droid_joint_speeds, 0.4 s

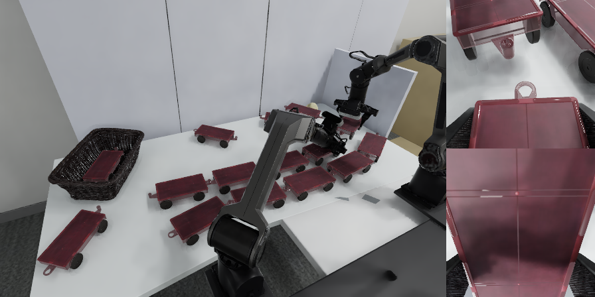R joints -10 111 -71 -21 47 -110, 372 -427 66, 8 -26 -96, 92 38 -2, 75. L joints -55 150 -111 -84 22 104, 306 -270 35, 12 -82 -55, -99 -13 -2, 75. Camera -229 435 569, 74 -33 -58, -41 -91 0

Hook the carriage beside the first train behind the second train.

[-0.01, 0.05, 0.05, -0.02, -0.09, 0.01, 0.38, 0.00, 0.00, 0.00, 0.03, 0.00, -0.03, 0.38]
